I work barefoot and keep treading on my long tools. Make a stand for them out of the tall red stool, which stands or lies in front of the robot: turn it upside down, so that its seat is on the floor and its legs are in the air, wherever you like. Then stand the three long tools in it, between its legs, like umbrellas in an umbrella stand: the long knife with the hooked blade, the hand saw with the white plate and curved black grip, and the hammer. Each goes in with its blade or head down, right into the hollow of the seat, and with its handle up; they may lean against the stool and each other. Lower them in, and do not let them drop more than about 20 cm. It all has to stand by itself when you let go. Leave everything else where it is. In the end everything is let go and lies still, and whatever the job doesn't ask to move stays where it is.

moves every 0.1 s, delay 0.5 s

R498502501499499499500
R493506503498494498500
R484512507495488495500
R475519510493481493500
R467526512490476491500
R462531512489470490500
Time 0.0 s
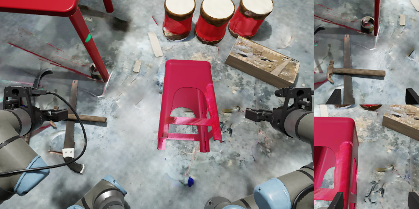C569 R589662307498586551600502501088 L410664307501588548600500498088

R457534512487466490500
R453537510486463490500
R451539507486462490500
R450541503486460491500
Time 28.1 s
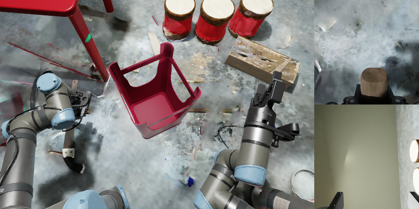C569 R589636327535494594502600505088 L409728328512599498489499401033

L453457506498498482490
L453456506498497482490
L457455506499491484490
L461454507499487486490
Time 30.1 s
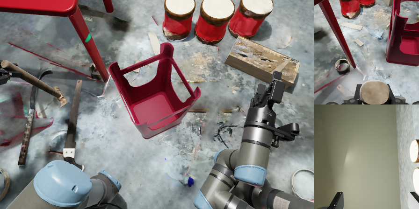C569 R589636327535494594502600505088 L389639335551577540562500422033

L546451500500489500490
L545452500500489500490
L545452499500489501490
L545452500500490501490
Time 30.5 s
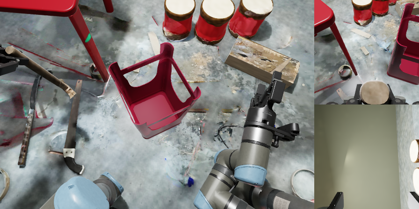C569 R589636327535494594502600505088 L405622335543577548575500433033

L545452499500491501490
L544452501500491500490
L544453500501491500490
L545452501501492500490
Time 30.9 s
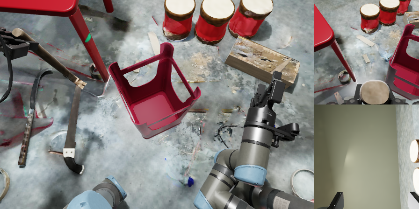C569 R589636327535494594502600505088 L421605336536577553583499445033

L529470500500495500490
L513487500
hold
hold
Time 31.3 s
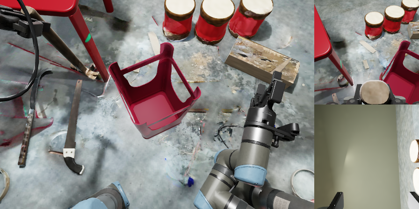C569 R589636327535494594502600505088 L437587336529577557589500455033

hold
L503500501
L512501504502500501490
L527504509504500501490
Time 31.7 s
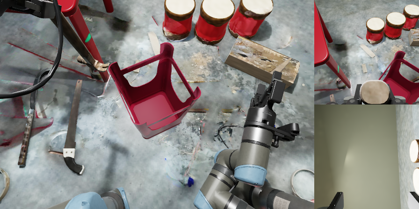C569 R589636327535494594502600505088 L444580336527577558591500459033

L542507512506500501490
L555508511507500499490
L565509508508500498490
L572509503509501496490
L574509496510501495490
L570508490510500494490
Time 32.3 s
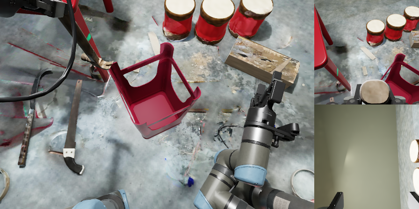C569 R589636327535494594502600505088 L452581339526575561591502459033

L563506486509500493490
L549504486507500494490
L531503489504501495490
L514501494
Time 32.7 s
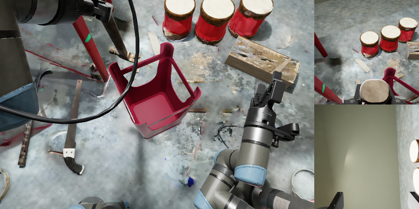C569 R589636327535494594502600505088 L476585342529567568591503459033

L503500498
hold
hold
hold
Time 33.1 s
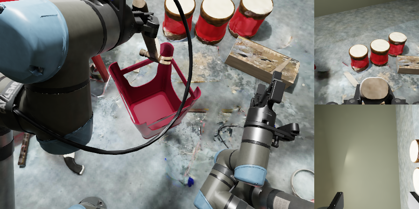C569 R589636327535494594502600505088 L495587338534558574591500459033

hold
hold
hold
hold
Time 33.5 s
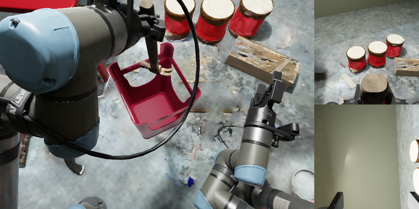C569 R589636327535494594502600505088 L496587337534558574591500458033

L502511506499500501490
L506542520495500503490
L511588538489499505490
L515633548483499507490
L511598532487499505490
L511612525486500506490
L509630518485500507490
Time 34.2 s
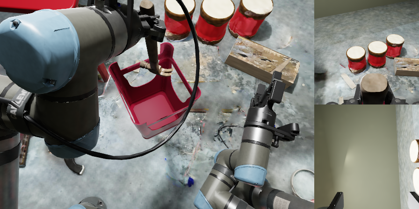C569 R589636327535494594502600505088 L497591339534559574591500458033

L508621514486500507490
L504613503487500507490
L502608493487501507490
L501632486484501508490
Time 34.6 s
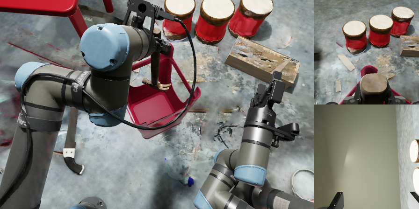C569 R589636327535494594502600505088 L500626352529572563591499459033

L499584487490501506490
L500539493496500503490
L500511498
L500502500
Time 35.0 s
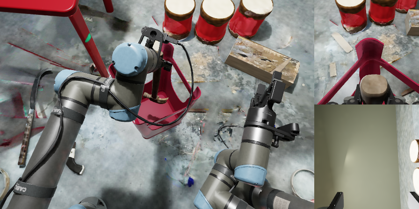C569 R589636327535494594502600505088 L503675355522585548591499459033

hold
hold
hold
L500502500
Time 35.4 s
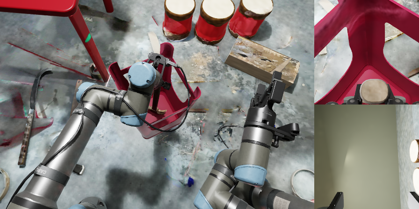C569 R589636327535494594502600505088 L502695351518590540591500459033

L500503500
L500504500
L500504500
L500504500
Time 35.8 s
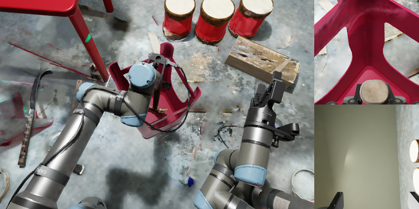C569 R589636327535494594502600505088 L503695351518590540591500459033

L500504500
L500504500
L500503500
L500503500
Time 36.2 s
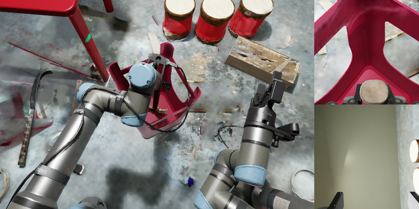C569 R589636327535494594502600505088 L502696351518590540591500459033

L500504500
L500504500
L500504500
L500503500
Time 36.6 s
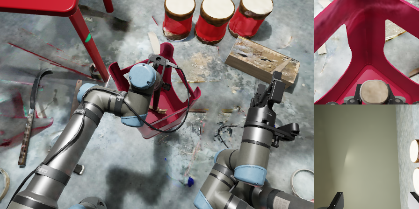C569 R589636327535494594502600505088 L502697351518590540591500459033

L500504500
L500504500
L500504500
L500504500
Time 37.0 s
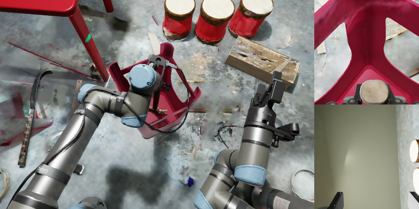C569 R589636327535494594502600505088 L502698351518590540591500459033

L500503500
L500504500
L500503500
L500504500
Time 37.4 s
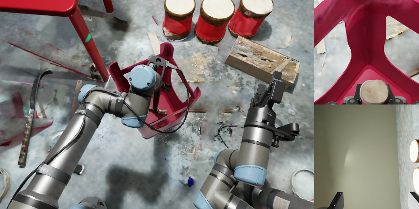C569 R589636327535494594502600505088 L502699351518590540591500459033

L500503500
L500504500
L500500500
hold
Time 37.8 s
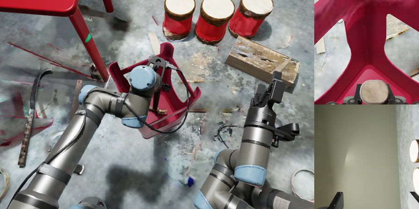C569 R589636327535494594502600505088 L502700351518590540591500459033

hold
hold
hold
L503501506
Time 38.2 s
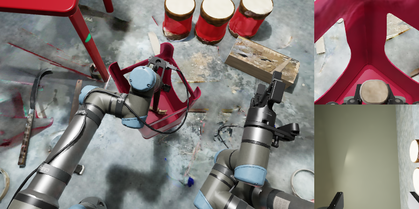C569 R589636327535494594502600505088 L502700351518590541591500459033

L505501511
L507502515
L506501511
L506502511
L507502512
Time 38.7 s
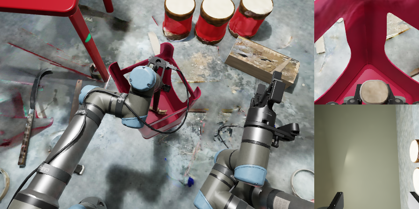C569 R589636327535494594502600505088 L502700352518590540591500459033

L508503515
L506502511
L506502511
L506503512
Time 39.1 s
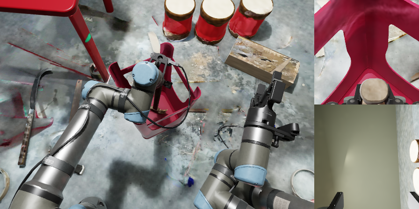C569 R589636327535494594502600505088 L504701356518590540591500459033

L508504515
L505503510
L503502505500500499524
L501501501500500499524
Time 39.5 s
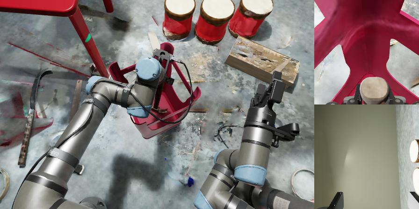C569 R589636327535494594502600505088 L506702361518590540591500459033

L501501500500500499524
L500501500500500500517
L500501500500500500505
hold
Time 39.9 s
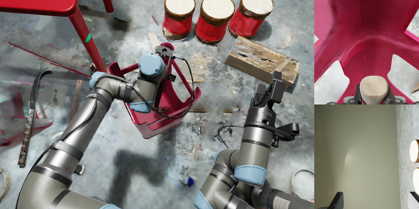C569 R589636327535494594502600505088 L508703365518590540591500459033

hold
hold
hold
hold
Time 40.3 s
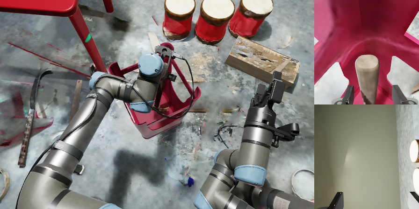C569 R589636327535494594502600505088 L509703365519590540591500459056

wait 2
L497487494
L494472488
L479458481
L466453481
L455453480
L455454479
L455454479
L455454479
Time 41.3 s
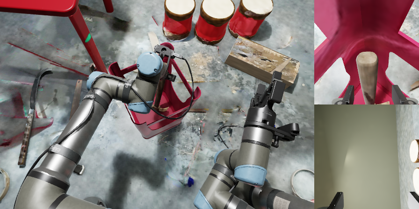C569 R589636327535494594502600505088 L506696361518590540591500459056

L455453479
L455453479
L455453479
L455453480
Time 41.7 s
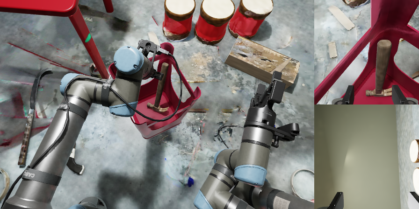C569 R589636327535494594502600505088 L490680354518590540591500459056

L456453479500500500532
L456453479500500500532
L472469486500500500531
L487485494501500500519
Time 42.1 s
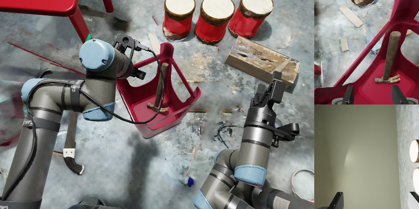C569 R589636327535494594502600505088 L474664346518590540591500459056

L500499500500500500507
L500499500
hold
hold
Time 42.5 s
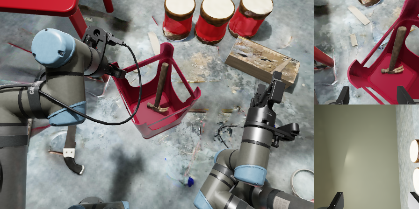C569 R589636327535494594502600505088 L459648339518590540591500459080

hold
hold
L495505501
L480522507499497502500
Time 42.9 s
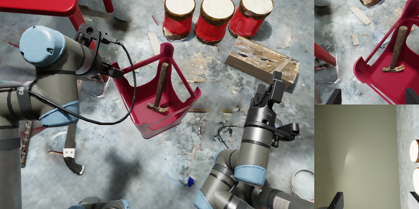C569 R589636327535494594502600505088 L459648339518590540591500459087

L457547513497494503500
L433573514494491505500
L413594509492490505500
L400610496490488506500
L432576493493492504500
L431582480492491504500
L426593465491490503500
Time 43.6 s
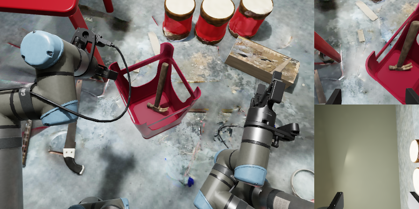C569 R589636327535494594502600505088 L447662342513592538593501464087

L434585466491490502500
L443581455491491501500
L448586441490490501500
L454578445491492501500
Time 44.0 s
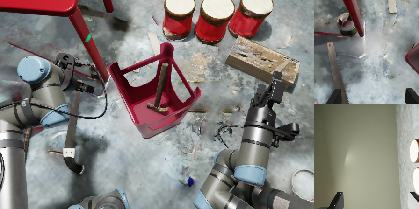C569 R589636327535494594502600505088 L420691340504595530597504474087

L467569441492492500500
L476567435492492499500
L476584412489489498500
L490565426491492498500
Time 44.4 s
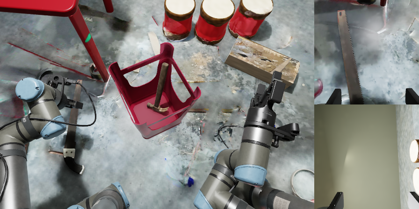C569 R589636327535494594502600505088 L395726323499598517599504487087

L498547443493494498500
L502529464496496499500
L501513484
L501503495
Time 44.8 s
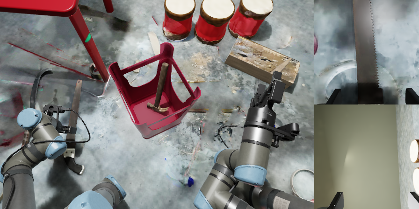C569 R589636327535494594502600505088 L385752298498600506600502498087

hold
hold
hold
hold
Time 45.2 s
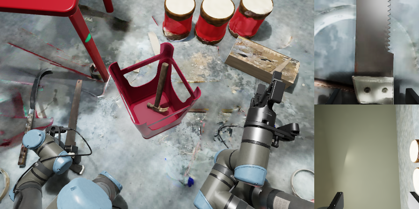C569 R589636327535494594502600505088 L385765283500600500600500504087

L500502500
L500503500
L500503501
L501503500
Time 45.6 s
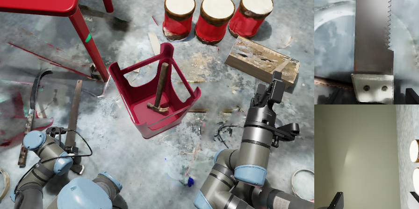C569 R589636327535494594502600505088 L385765283500600500600500504087

L501503500
L500503500
L500503501
L500504501
L501504501
L501504500
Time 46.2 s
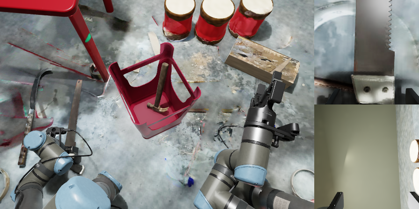C569 R589636327535494594502600505088 L385766283500600500600500504087

L501503500
L500503500
L500503501
L500503501
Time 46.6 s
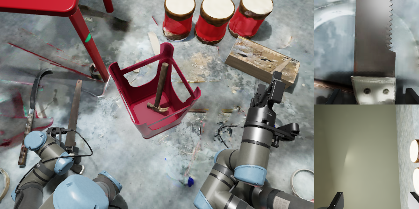C569 R589636327535494594502600505088 L384767283500600500600500504087

L501503500
L501502500
L501502500
hold
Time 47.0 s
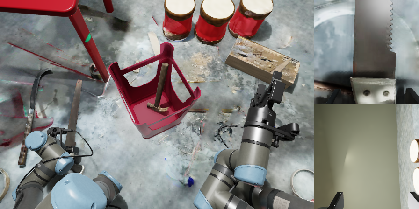C569 R589636327535494594502600505088 L385768283500600500600500504087

hold
hold
hold
L500500500500500500460
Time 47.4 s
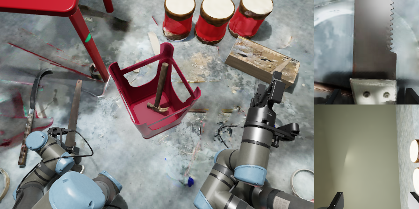C569 R589636327535494594502600505088 L385768283500600500600500504087

L500500500500500500460
L500500500500500500460
L500500500500500500460
L500500500500500500460
L500500500500500500460
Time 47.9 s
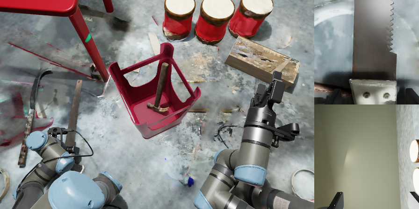C569 R589636327535494594502600505088 L385769283500600500600500504087

L500500500500500500460
hold
hold
hold
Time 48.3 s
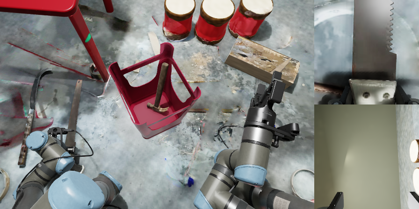C569 R589636327535494594502600505088 L385769283500600500600500504063

hold
L500489500
L500479500
L499463501
L499457501
L499445501501503503490
L499440501501505505490
L498435501502509509490
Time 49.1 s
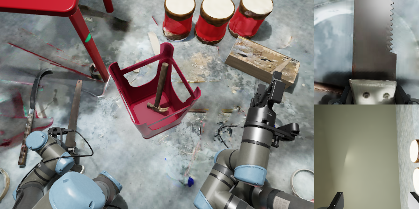C569 R589636327535494594502600505088 L385766283500600500600500504063

L498435501502511511490
L499435500502513513490
L499435501502513513490
L498435501502513513490
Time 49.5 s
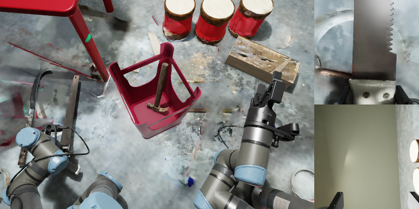C569 R589636327535494594502600505088 L385748283497600500600503501063

L498435501502513513490
L499434501502513513490
L499435501503513513490
L499434501503513513490
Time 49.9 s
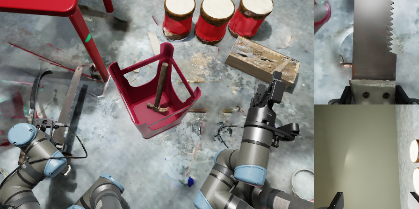C569 R589636327535494594502600505088 L384725283483599503598517487063

L499435500502512513490
L500434500502512512490
L499435500502512512490
L499434501502513513490
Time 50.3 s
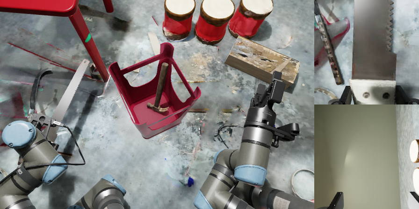C569 R589636327535494594502600505088 L384702284469595510590533472063

L499435501502513513490
L500434501502513513490
L500434500503513513490
L500434500503513513490
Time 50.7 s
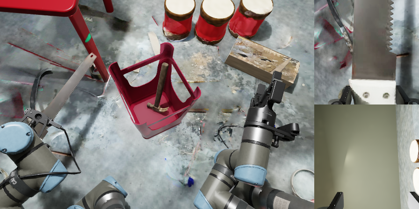C569 R589636327535494594502600505088 L384679284457588518579546460063

L500434500503513513490
L499434501502512513490
L500434501502512513490
L500457500501508508490
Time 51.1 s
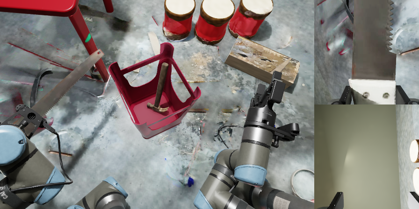C569 R589636327535494594502600505088 L383656284447580527563559450063

L500480500501504503490
hold
L500498499
hold
